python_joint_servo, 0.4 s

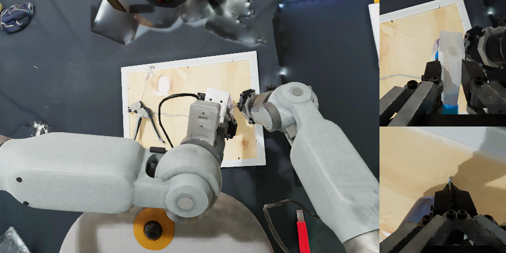R joints -44 58 -12 66 142 -9 45, 414 -193 24, 17 34 -92, -93 -27 -27, 2. L joints 5 -86 73 -90 -112 0 -75, 383 -151 216, 46 -11 -88, -23 -97 0, 18. Camera 289 -187 848, 8 17 -98, -1 -98 -18
right.servo_j([-0.769, 1.004, -0.205, 1.153, 2.473, -0.153, 0.793])
right.gripper.move(0.002)
left.servo_j([0.081, -1.509, 1.280, -1.579, -1.953, -0.002, -1.316])
left.gripper.move(0.018)

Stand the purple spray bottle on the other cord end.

right.servo_j([-0.770, 1.008, -0.209, 1.148, 2.468, -0.149, 0.795])
right.gripper.move(0.000)
left.servo_j([0.082, -1.514, 1.284, -1.575, -1.955, -0.003, -1.317])
left.gripper.move(0.056)
